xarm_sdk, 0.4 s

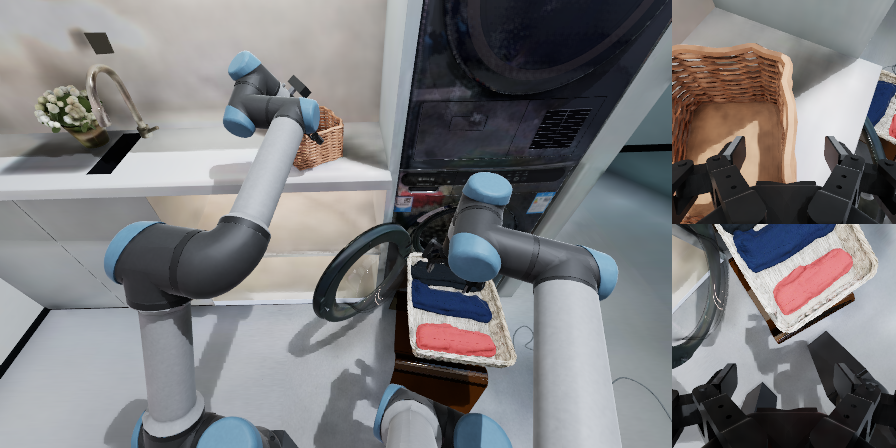R 326 -241 79, 0 2 -100, -66 -75 -2, 85. L 763 92 231, 26 -53 -81, -90 -44 0, 70. Camera -90 12 723, 69 2 -72, 0 -100 -3
right.set_servo_cartesian([326.2, -241.4, 79.4, -179.1, 0.6, -41.2])
right.set_gripper_position(849)
left.set_servo_cartesian([763.4, 91.9, 230.8, 179.9, -35.9, -63.8])
left.set_gripper_position(700)

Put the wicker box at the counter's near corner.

right.set_servo_cartesian([326.1, -241.4, 79.3, -179.1, 0.6, -41.2])
left.set_servo_cartesian([765.6, 80.6, 220.9, 179.9, -35.9, -63.9])
left.set_gripper_position(289)
